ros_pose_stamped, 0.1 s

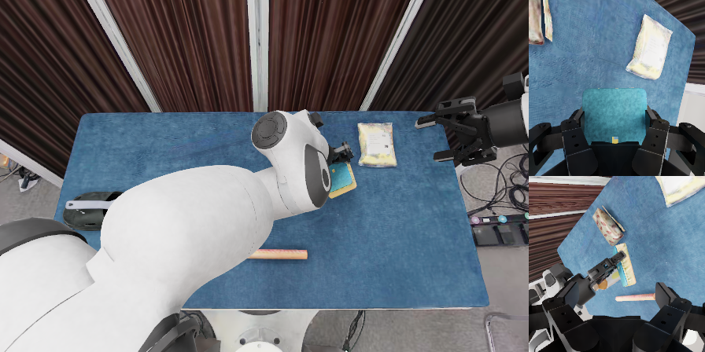R 531 -314 326, 13 67 -73, -40 -64 -66, 85. L 546 -156 156, 22 -49 -84, 25 -80 54, 58. Camera 199 -8 883, 39 3 -92, 6 -100 -1
right_pose: {position: {x: 0.5314, y: -0.3140, z: 0.3257}, orientation: {x: -0.904, y: 0.216, z: 0.017, w: 0.368}}
right_gripper: {position: 0.0847}
left_pose: {position: {x: 0.5460, y: -0.1564, z: 0.1563}, orientation: {x: 0.947, y: 0.155, z: 0.072, w: 0.272}}
left_gripper: {position: 0.0582}

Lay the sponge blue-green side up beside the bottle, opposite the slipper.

right_pose: {position: {x: 0.5491, y: -0.3262, z: 0.3245}, orientation: {x: -0.920, y: 0.210, z: 0.004, w: 0.332}}
right_gripper: {position: 0.0845}
left_pose: {position: {x: 0.5363, y: -0.1502, z: 0.1201}, orientation: {x: 0.972, y: 0.111, z: 0.117, w: 0.171}}
left_gripper: {position: 0.0184}
